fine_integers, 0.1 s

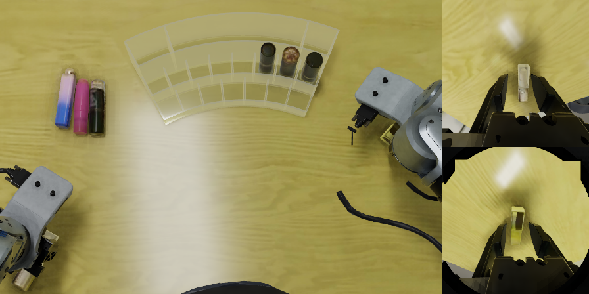R 278 -249 32, 2 2 -100, 69 -72 0, 38. L 209 233 31, 10 -6 -99, -63 -78 -2, 38. Camera 107 14 954, 20 -3 -98, -12 -99 0
27815,-24877,3211,-29062,-11648,-443,3766,20917,23338,3078,29322,-10352,1878,3752

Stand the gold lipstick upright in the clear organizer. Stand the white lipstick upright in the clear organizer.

27732,-24763,2926,-29566,-11542,1938,4034,20169,23615,2923,29917,-10277,-1238,4020
